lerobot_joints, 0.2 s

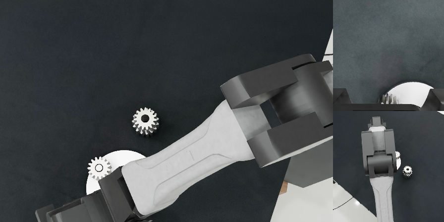R joints 44 144 99 -27 0 0, 351 339 31, 24 23 -94, 69 -72 0, 38. Camera 258 347 916, 9 -24 -97, -94 -34 0
{"j1.pos": 44.0, "j2.pos": 143.7, "j3.pos": 99.5, "j4.pos": -26.6, "j5.pos": 0.0, "j6.pos": 0.0, "grip.pos": 51}

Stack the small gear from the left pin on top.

{"j1.pos": 44.0, "j2.pos": 138.3, "j3.pos": 99.4, "j4.pos": -28.7, "j5.pos": 0.2, "j6.pos": 0.0, "grip.pos": 35}
